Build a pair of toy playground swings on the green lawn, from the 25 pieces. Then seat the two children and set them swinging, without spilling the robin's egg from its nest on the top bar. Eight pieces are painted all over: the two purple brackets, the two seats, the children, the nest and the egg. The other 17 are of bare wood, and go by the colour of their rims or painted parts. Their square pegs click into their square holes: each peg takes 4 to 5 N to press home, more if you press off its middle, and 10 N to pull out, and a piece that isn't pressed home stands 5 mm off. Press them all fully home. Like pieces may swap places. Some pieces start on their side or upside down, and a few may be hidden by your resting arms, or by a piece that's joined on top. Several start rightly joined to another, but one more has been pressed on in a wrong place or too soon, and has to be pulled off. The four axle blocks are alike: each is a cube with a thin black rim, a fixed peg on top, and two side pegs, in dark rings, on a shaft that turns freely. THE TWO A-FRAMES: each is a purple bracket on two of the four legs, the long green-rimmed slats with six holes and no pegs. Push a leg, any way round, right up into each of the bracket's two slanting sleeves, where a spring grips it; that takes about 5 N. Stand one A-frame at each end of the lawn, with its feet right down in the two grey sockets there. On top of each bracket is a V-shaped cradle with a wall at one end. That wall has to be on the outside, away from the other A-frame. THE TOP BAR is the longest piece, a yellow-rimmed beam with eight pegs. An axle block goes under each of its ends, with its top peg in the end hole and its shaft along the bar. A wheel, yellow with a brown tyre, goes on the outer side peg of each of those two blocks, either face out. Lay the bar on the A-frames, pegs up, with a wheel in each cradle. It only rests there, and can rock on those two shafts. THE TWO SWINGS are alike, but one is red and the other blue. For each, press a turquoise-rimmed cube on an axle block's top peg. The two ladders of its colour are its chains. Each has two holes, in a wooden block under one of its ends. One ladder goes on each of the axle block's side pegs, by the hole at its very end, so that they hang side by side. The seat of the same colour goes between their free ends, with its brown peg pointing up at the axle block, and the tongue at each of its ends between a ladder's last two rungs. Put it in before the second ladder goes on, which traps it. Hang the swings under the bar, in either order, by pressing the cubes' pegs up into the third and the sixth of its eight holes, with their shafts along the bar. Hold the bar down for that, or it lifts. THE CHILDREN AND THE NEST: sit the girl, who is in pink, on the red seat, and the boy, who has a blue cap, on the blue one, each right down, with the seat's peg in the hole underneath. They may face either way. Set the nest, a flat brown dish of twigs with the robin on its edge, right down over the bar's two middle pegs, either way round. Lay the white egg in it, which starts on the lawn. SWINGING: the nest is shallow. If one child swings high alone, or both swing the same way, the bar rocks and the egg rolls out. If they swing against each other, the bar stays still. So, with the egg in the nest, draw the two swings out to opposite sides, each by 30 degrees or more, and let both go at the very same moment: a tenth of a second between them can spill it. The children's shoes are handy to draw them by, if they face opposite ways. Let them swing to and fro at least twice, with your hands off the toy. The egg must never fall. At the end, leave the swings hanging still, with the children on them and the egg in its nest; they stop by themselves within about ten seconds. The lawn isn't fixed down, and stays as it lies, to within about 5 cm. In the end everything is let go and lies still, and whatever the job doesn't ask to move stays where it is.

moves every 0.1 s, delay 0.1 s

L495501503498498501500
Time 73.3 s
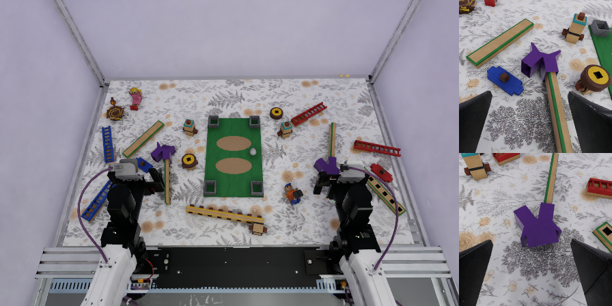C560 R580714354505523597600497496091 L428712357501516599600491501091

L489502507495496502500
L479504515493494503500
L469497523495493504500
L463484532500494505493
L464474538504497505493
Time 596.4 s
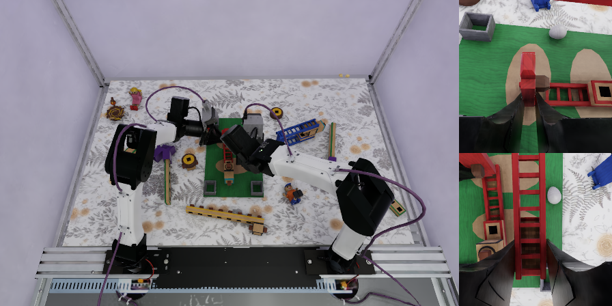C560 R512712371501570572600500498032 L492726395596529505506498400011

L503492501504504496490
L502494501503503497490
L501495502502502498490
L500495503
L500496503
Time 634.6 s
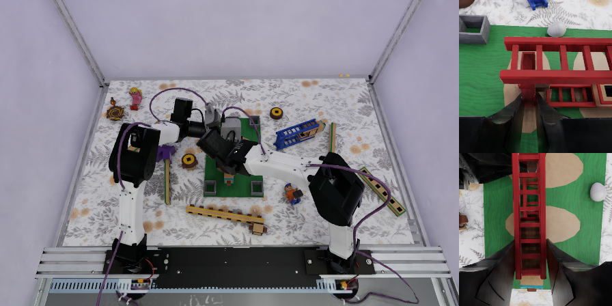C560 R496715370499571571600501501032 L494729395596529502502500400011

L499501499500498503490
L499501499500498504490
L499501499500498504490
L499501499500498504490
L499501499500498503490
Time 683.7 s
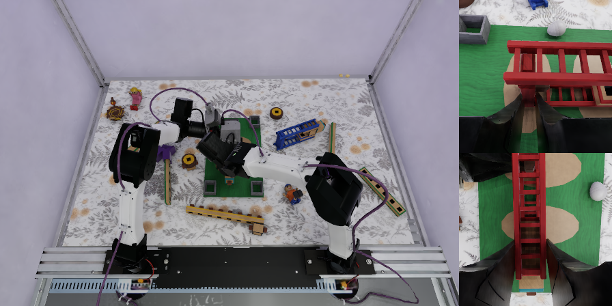C560 R497717370501570572600498501032 L494729395596529502502500400011

R508524492492499496490 L493492501500498503514
R509527490492499495490 L493492501500497503507
R510527489491499494490 L493492501500497503506
R513527487491500493490 L494490502
R514528487490499493490 L494489502
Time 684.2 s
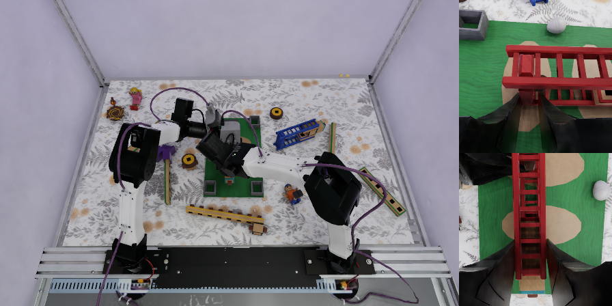C560 R497718370500570571600499501032 L493730395595532503503499400018

R514530486490499492490 L494489502
R515532485488499492490 L494489502
R516533485486500491490 L494489502
R516533483488499492490 L495491502
R515533482489499493490 L496493501
R514533482491499492490 L496492501
R514533482492498491490 L496492501
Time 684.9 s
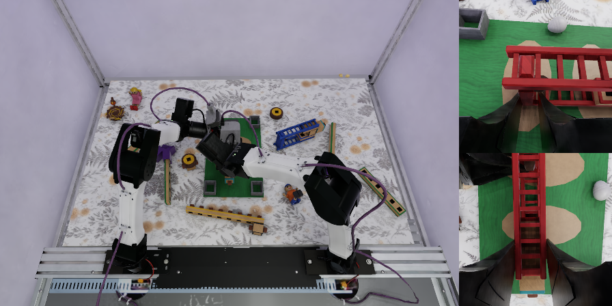C560 R497718370500570571600499501032 L493730395594533503504499400018

R515532484490499489490 L496492501
R516532486488500488490 L496492501
R517533486488500489490 L496492501
R516533484488500491490 L496492501
R512524489492500494490 L496492501
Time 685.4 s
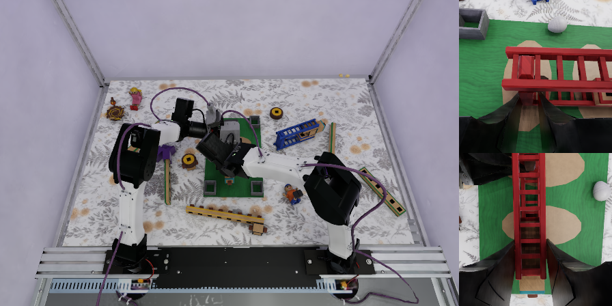C560 R496718370500570571600498501032 L493730395594533503504499400018

R509517493494501496490 L496493501
R508513495495501497490 L496493501
R506508497497501498490 L497494500
R504504498498501499490 L498494500
R503501499498501500490 L498494500
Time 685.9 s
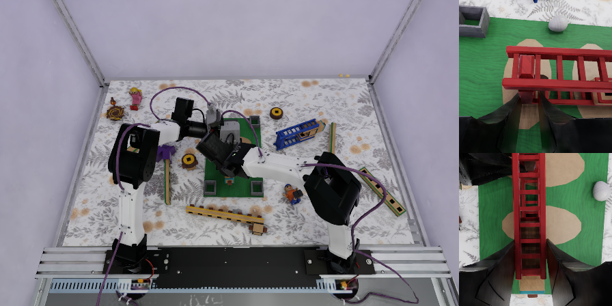C560 R496718370500570571600499501032 L493730395594535504505499400018

R502499500499501501490 L498494500
R502496501500502501490 L498494500
R501493503501502502490 L498494500
R501493502 L498494501
R502496501500501501490 L498495501
R503499500499501501490 L499495501
R502499500 L499495501501501498500
R502499500 L500495501501501498500
R502499500 L500495501502501498500
R503499500 L500495501501502498500
R503499500 L500495501502501498500
R502499500 L501495501501502498500
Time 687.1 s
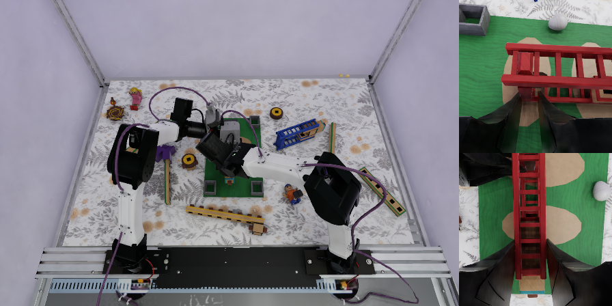C560 R496718370500570571600499501032 L492730394594535505506499400018

R502499500 L501495501
R502499500 L501495501
R502499500 L501495501
R503499500 L501495501
R502499500 L501495501
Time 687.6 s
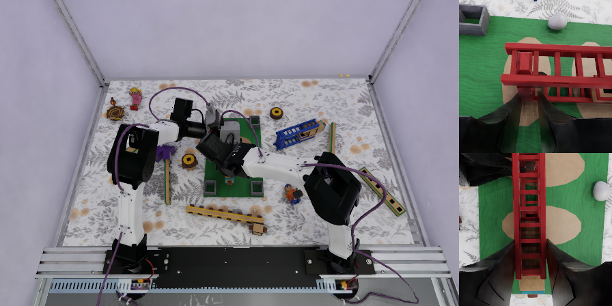C560 R496718370500570571600499501032 L492730394594535505505499400018

R502499500 L501495502
R502499500 L502495502
R502499500 L503495502
R502499500 L504495502502501498500
R502499500 L504495502502501498500
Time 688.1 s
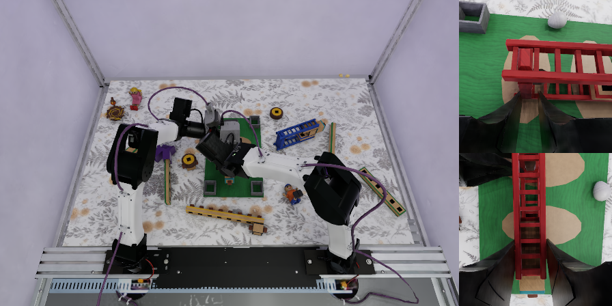C560 R496718370500570571600499501032 L491730394594535504506498400018

R502499500 L504495502502501498500
R502499500 L504495502502501498500
R502499500 L504495502502501498500
R502499500 L504495502502501498500
R502499500 L504495502502501498500
R502499500 L504495502502501498500
R502499500 L503496502502501498500
R502499500 L503496501
R502499500 L503497501
R502499500 L503497501
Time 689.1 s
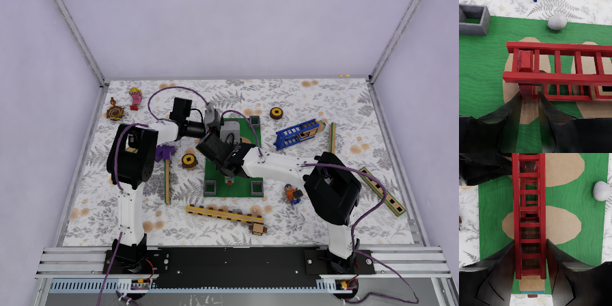C560 R496718370500570571600499501032 L492729395594534504505499400018

R502499500 L503497501
R503499500 L504497500501501499516
R503499501 L506497499501501499516
R503499501 L506498499501501499511
R503499500 L505497499
